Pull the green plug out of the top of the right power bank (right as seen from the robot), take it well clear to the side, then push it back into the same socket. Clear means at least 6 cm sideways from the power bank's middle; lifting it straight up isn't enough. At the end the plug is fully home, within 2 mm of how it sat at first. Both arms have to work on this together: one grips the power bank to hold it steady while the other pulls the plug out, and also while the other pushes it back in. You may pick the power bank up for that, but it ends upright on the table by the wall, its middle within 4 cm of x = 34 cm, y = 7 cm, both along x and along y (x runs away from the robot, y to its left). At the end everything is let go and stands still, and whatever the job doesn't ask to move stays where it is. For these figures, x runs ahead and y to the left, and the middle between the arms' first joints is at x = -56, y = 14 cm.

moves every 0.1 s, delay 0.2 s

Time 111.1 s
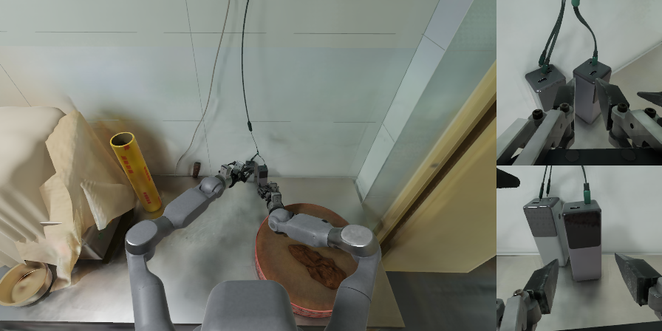C546 R529758464485530594599500516061e600692339 L513740472559536572578500437022e417696344

done
